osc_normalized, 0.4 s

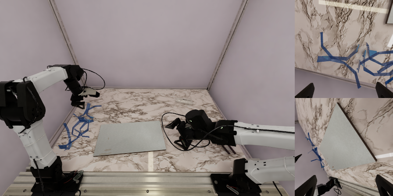R 182 -126 120, 40 61 -69, -47 -51 -72, 94. L 394 401 146, 18 1 -98, -97 -16 -18, 93. Camera -160 7 647, 77 -1 -64, 0 -100 2

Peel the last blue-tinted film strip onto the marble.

[0.000, 0.000, 0.000, 0.000, 0.000, 0.000, -0.99, -0.004, 0.004, -0.002, 0.000, 0.000, 0.000, -1.00]
